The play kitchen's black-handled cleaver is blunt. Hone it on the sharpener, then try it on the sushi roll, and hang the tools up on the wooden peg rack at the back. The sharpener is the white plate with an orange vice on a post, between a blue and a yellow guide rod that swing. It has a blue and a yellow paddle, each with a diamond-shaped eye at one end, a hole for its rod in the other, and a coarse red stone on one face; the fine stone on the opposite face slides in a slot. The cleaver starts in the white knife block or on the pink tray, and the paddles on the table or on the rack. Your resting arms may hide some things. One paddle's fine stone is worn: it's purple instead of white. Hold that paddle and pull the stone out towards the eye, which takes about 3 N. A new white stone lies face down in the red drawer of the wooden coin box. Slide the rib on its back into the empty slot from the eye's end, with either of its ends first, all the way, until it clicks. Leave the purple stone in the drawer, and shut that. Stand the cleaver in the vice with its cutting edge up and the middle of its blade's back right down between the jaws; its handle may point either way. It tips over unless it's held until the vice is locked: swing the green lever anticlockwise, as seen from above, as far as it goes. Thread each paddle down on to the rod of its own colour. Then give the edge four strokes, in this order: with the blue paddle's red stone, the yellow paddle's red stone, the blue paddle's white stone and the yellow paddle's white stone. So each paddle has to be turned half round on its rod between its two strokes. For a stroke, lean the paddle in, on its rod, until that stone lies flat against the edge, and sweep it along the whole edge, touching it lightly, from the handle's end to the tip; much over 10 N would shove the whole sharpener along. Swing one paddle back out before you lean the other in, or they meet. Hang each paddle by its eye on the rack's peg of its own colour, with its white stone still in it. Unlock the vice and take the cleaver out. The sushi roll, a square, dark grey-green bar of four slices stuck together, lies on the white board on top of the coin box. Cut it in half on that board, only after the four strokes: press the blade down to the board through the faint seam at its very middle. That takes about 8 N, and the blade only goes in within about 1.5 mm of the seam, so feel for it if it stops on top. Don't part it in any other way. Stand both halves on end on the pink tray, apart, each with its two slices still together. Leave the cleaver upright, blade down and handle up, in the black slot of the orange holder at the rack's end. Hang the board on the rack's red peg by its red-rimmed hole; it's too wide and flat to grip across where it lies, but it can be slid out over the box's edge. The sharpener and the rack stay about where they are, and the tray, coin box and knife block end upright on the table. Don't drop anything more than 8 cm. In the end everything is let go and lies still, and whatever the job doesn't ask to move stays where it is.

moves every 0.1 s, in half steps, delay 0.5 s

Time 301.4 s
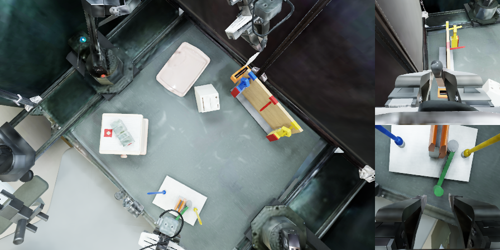C582 R485702185519595523408509537034 L556651330554562443576493565011

L496484493497502491490
L499480493499502490490
L500482494499502490490
L500482492499502490490
L499484493497502491490
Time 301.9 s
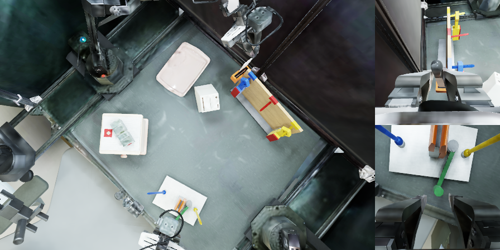C582 R485702185519595523408509537034 L555663331554563444575495566011

L500486492497502491490
L500488492499502493490
L500492492500502494490
L499492490500504494490
L499490490500504494490
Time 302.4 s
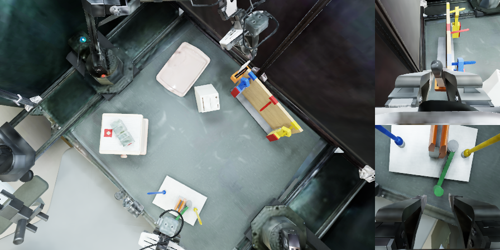C582 R485702185519595523408509537034 L555666331554563444575494566011

L497488491502504496490
L499488493
L499486493
L500486494
L497486494
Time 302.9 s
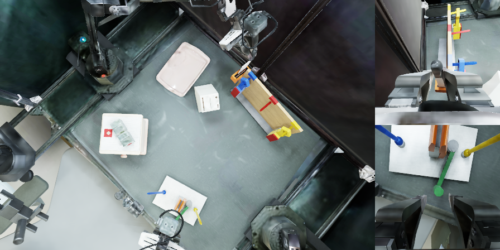C582 R485702185519595523408509537034 L555667331556561443575494566011

L500486494
L497486494
L499488496
L500488497
L501492499
L501492499
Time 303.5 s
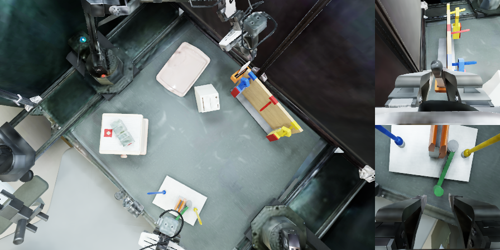C582 R485702185519595523408509537034 L555667330555561443575493566011

L501494499
L501496499
hold
hold
hold
